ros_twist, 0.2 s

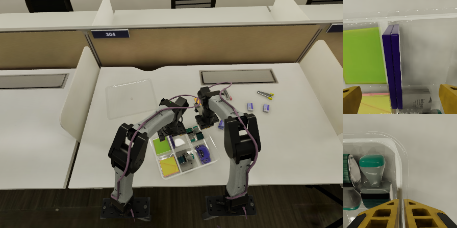R 365 -151 58, -3 2 -100, 31 -95 -2, 4. L 307 19 79, -1 0 -100, 29 -96 0, 76. Camera -91 14 915, 54 1 -84, -2 -100 -2

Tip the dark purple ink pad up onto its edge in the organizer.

right_twist: {linear: {x: 0.001, y: -0.002, z: 0.001}, angular: {x: -0.02, y: -0.01, z: 0.00}}
right_gripper: {position: 0.000}
left_twist: {linear: {x: -0.002, y: 0.005, z: -0.016}, angular: {x: 0.00, y: 0.00, z: 0.00}}
left_gripper: {position: 0.076}
